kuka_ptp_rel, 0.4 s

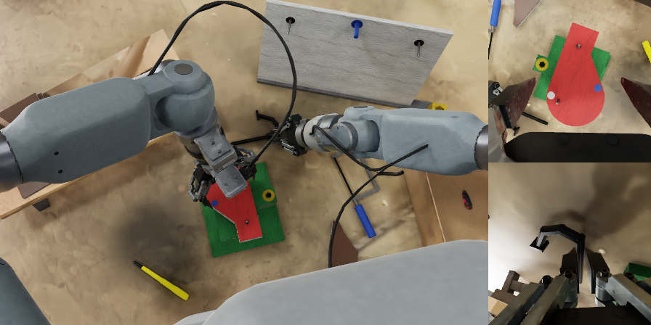R joints -21 54 -69 69 -166 1 8, 432 -85 21, 31 51 -80, -94 1 -35, 10. L joints -9 -59 77 -96 -2 -6 67, 281 32 223, -37 -16 -92, -39 92 -1, 95. Camera 112 45 1191, 22 -5 -97, -21 -98 0

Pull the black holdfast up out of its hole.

R: PTP_REL {A1 1.57, A2 0.38, A3 -2.84, A4 -0.19, A5 2.02, A6 -0.36, A7 -1.15}
R: GRIP(0.0)
L: PTP_REL {A1 -0.26, A2 -0.12, A3 0.40, A4 -0.01, A5 -0.26, A6 0.00, A7 -0.29}
L: GRIP(95.0)
